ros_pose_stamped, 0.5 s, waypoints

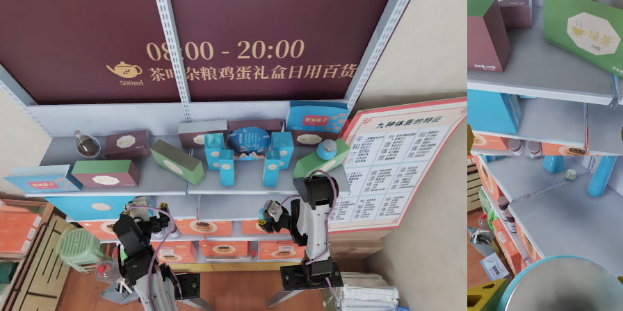R 259 -121 220, 52 71 -47, 82 -57 6, 67. L 231 306 434, 90 9 -42, 10 -100 0, 94. Camera -124 15 1244, 56 -2 -83, -7 -100 -2
right_pose: {position: {x: 0.2592, y: -0.1208, z: 0.2201}, orientation: {x: -0.752, y: -0.413, z: -0.466, w: 0.215}}
right_gripper: {position: 0.0668}
left_pose: {position: {x: 0.2312, y: 0.3056, z: 0.4335}, orientation: {x: -0.842, y: -0.042, z: -0.537, w: 0.026}}
left_gripper: {position: 0.0939}

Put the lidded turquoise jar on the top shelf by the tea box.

right_pose: {position: {x: 0.2636, y: 0.0218, z: 0.3550}, orientation: {x: -0.774, y: -0.398, z: -0.437, w: 0.226}}
right_gripper: {position: 0.0465}
left_pose: {position: {x: 0.2312, y: 0.3057, z: 0.4335}, orientation: {x: -0.843, y: -0.042, z: -0.536, w: 0.026}}
left_gripper: {position: 0.0944}
